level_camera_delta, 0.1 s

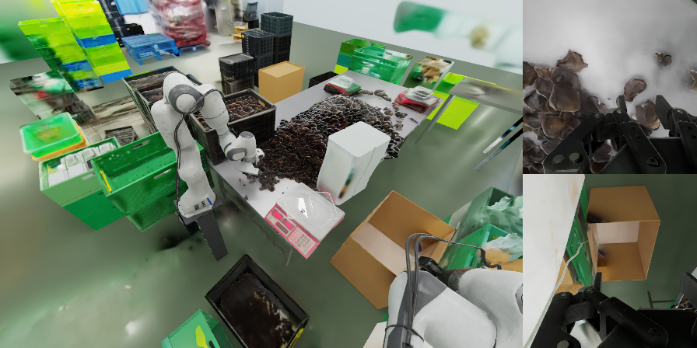R 491 595 138, 37 88 31, -60 -2 80, 87. L -69 950 834, 2 100 1, -95 2 30, 39. Camera 994, 0 74 67, 100 0 0

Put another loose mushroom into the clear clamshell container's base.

R500500500500500500501 L504525499499501502499
